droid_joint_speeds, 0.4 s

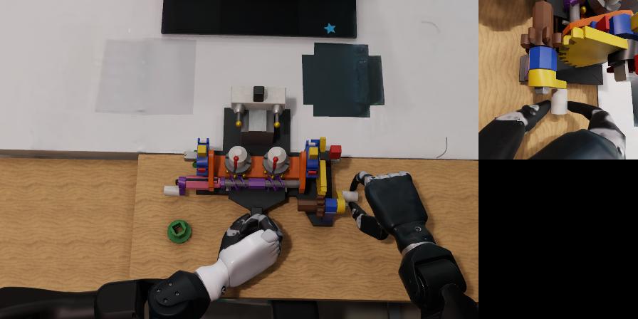R joints -23 -32 26 -5 -43 11 19, 466 -165 45, 26 52 -82, 94 7 34, 16, tips 10 95 161, 10 137 176, -5 100 117, -19 108 113, -38 117 111. L joints -38 26 -71 -14 116 -2 -28, 413 -9 48, 89 8 -46, 7 -100 -5, 19, tips 11 104 158, 12 151 161, 26 112 111, 34 109 111, 57 108 108. Camera 119 -9 1117, 35 3 -94, 10 -100 0

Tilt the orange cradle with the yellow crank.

[0.00, 0.00, 0.00, 0.00, 0.00, 0.00, 0.00, 1.00, 0.000, 0.000, 0.000, 0.000, 0.000, 0.000, 0.000, 0.000, 0.000, 0.000, 0.000, 0.000, 0.000, 0.000, 0.000, 0.00, 0.00, 0.00, -0.01, 0.00, 0.00, -0.01, 1.00, 0.000, 0.000, 0.000, 0.000, 0.000, 0.000, 0.000, 0.000, 0.000, 0.000, 0.000, 0.000, 0.000, 0.000, 0.000]
